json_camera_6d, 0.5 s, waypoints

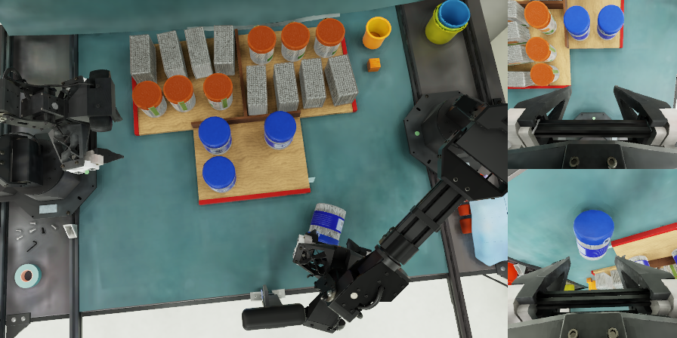R 159 142 809, 10 -31 94, -97 -26 2, 66. L -251 -58 716, 40 16 90, 10 97 -22, 66. Camera 930, -1 -21 -98
{"right": {"position": [0.159, 0.142, 0.809], "rotation": [-0.242, 0.913, 0.327, -0.965, -0.262, 0.017], "gripper": 0.066}, "left": {"position": [-0.251, -0.058, 0.716], "rotation": [0.909, -0.182, -0.376, 0.102, 0.970, -0.223], "gripper": 0.066}}

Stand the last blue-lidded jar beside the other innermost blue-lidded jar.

{"right": {"position": [0.171, 0.146, 0.812], "rotation": [-0.391, 0.860, 0.329, -0.918, -0.340, -0.203], "gripper": 0.066}, "left": {"position": [-0.251, -0.058, 0.717], "rotation": [0.908, -0.182, -0.376, 0.101, 0.969, -0.224], "gripper": 0.067}}
